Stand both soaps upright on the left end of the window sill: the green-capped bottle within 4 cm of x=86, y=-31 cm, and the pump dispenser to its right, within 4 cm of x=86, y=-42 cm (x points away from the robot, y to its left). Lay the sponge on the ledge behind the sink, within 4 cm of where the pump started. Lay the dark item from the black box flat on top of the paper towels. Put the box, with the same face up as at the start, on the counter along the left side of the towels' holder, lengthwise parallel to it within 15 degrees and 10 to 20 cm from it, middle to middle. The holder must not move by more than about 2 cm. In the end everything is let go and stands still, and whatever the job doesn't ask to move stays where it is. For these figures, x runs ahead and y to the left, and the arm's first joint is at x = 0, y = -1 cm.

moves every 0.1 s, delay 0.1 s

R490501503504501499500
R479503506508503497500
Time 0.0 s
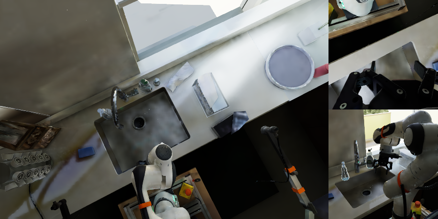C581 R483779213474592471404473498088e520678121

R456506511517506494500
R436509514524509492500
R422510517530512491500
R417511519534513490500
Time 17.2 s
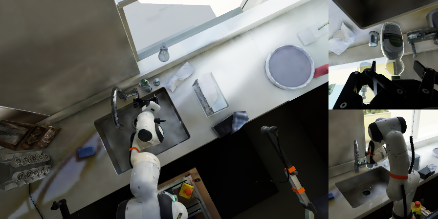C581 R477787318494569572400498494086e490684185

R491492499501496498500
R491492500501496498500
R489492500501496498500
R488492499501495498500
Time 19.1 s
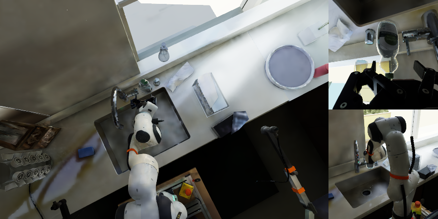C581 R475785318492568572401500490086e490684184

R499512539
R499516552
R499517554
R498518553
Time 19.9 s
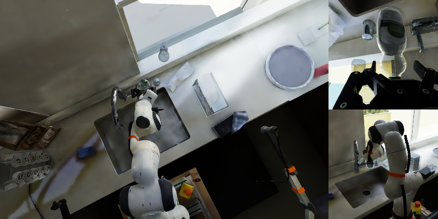C581 R474790336493569572401500490086e491692197

R498507512501501500495
R498506509500501500495
R499506507500501500495
R499506507
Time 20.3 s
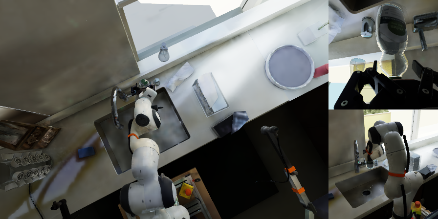C581 R473790338493569572401501489081e490694199

R499506506500501501460
R500505505500501501460
R501503504500500500460
R501501502500500500460
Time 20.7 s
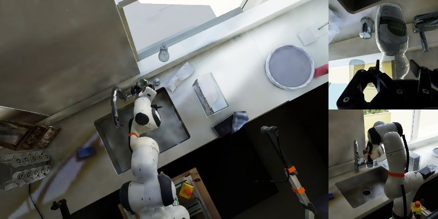C581 R473792339493569572400500490066e490695200

R501501500500500500460
R501501500500500500460
R501488500500500500460
R501475500
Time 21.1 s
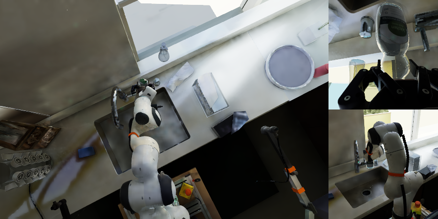C581 R473792340493569573400500490065e491695200

R503449503
R504423504
R504410504
R505407502
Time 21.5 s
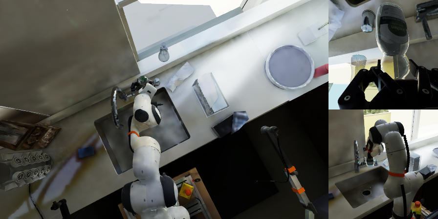C581 R475777343494569572400499493065e494691197

R504425498501497499490
R501444495501497499490
R498467494500497500490
R496482494
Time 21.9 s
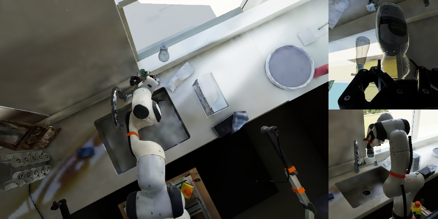C581 R477762344495568573400500492065e498687192

R495489494
R496490494
R496489495
R496489495
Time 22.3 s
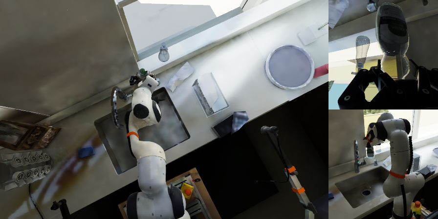C581 R477762344494569572400500492065e499687191

R497489495
R498490495
R500494495
R501499495
